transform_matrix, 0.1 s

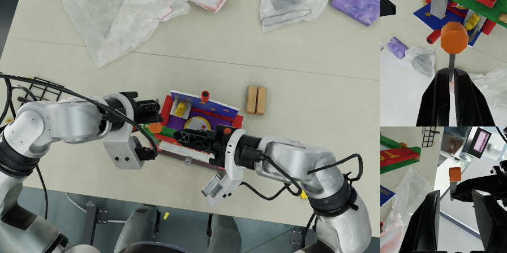R 255 15 301, 15 89 -43, -23 46 86, 29. L 297 75 290, 42 -42 -81, -8 87 -49, 4. Camera 141 -16 837, 24 4 -97, 17 -98 0
right matrix: -0.961 -0.228 0.155 0.255 0.034 0.458 0.888 0.015 -0.273 0.859 -0.433 0.301; gripper: 0.029
left matrix: -0.903 -0.075 0.422 0.297 -0.267 0.869 -0.416 0.075 -0.336 -0.488 -0.806 0.290; gripper: 0.004

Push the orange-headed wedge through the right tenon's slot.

right matrix: -0.961 -0.228 0.154 0.255 0.034 0.459 0.888 0.015 -0.273 0.859 -0.433 0.301; gripper: 0.030
left matrix: -0.911 -0.057 0.409 0.295 -0.250 0.865 -0.435 0.071 -0.329 -0.499 -0.802 0.292; gripper: 0.000
